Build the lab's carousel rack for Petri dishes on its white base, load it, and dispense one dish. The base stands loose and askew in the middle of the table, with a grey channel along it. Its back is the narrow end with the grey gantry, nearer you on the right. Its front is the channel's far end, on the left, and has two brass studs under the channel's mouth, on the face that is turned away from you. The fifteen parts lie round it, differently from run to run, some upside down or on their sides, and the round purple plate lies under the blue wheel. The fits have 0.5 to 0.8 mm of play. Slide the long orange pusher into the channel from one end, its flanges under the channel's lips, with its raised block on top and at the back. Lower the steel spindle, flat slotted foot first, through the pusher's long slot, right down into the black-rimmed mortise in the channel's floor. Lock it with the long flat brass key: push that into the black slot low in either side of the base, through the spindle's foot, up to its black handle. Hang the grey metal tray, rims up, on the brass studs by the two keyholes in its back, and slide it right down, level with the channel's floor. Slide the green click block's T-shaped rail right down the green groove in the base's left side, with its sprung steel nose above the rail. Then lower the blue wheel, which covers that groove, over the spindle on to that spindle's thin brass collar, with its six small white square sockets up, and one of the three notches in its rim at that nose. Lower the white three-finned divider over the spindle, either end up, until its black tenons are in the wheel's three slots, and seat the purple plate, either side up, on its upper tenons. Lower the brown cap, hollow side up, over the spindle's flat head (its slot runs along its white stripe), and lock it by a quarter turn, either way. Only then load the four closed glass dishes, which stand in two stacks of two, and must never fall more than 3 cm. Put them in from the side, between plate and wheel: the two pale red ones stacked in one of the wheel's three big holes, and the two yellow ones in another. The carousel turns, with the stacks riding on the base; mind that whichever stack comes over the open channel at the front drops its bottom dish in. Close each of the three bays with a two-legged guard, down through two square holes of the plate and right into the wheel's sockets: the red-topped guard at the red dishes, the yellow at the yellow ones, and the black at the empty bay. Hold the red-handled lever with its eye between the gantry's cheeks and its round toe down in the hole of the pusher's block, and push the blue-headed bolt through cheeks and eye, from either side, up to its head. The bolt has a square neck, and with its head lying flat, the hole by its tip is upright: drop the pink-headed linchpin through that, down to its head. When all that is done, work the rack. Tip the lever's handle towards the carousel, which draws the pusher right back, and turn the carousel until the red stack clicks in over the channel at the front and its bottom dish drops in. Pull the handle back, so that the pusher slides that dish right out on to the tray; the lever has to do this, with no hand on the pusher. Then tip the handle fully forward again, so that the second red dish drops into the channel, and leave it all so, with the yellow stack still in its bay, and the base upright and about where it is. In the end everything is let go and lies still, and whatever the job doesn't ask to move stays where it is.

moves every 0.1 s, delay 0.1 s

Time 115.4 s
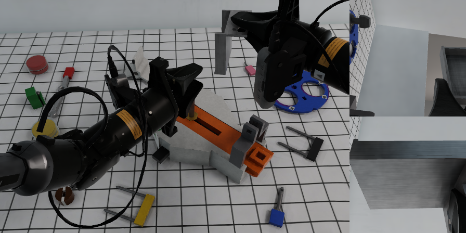C550 R519567355428512569491401508004 L506586347567502574492401510027

L504497499
L503498499
L502498499
hold
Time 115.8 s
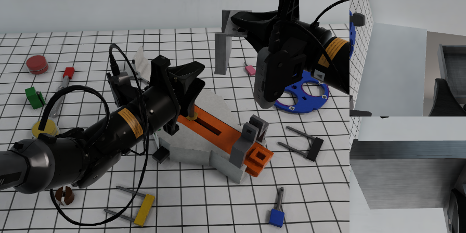C550 R519567355428512569491401508004 L507586347568501573492401509027

hold
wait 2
L507501506500501500500
L513502512
L512502511
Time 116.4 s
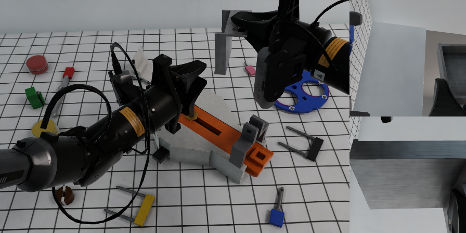C550 R519567355428512569491401508004 L509585349569499572491401508027

L512502511499501501500
L510503511
L509504511
L508504510
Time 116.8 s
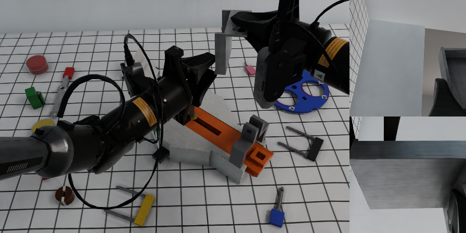C550 R519567355428512569491401508004 L513585352570499571491401508027

L507504509
L506503508
L505503507
L504503507
